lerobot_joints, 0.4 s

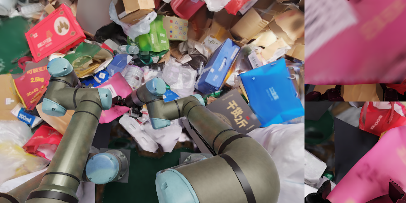R joints 108 -85 138 -150 -53 25, 284 191 385, -10 60 -79, 10 80 60, 88. L joints 92 -104 134 -113 -85 -85, 292 378 411, -14 8 -99, -99 5 15, 52. Camera 62 18 1253, 29 1 -96, 5 -100 0
{"right_j1.pos": 108.4, "right_j2.pos": -84.9, "right_j3.pos": 137.9, "right_j4.pos": -150.3, "right_j5.pos": -53.3, "right_j6.pos": 25.3, "right_grip.pos": 100, "left_j1.pos": 91.9, "left_j2.pos": -104.0, "left_j3.pos": 134.4, "left_j4.pos": -112.9, "left_j5.pos": -85.4, "left_j6.pos": -84.6, "left_grip.pos": 59}

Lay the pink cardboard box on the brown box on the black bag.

{"right_j1.pos": 112.7, "right_j2.pos": -81.5, "right_j3.pos": 137.5, "right_j4.pos": -159.7, "right_j5.pos": -54.2, "right_j6.pos": 31.7, "right_grip.pos": 100, "left_j1.pos": 96.1, "left_j2.pos": -103.8, "left_j3.pos": 134.9, "left_j4.pos": -116.6, "left_j5.pos": -84.5, "left_j6.pos": -79.3, "left_grip.pos": 60}
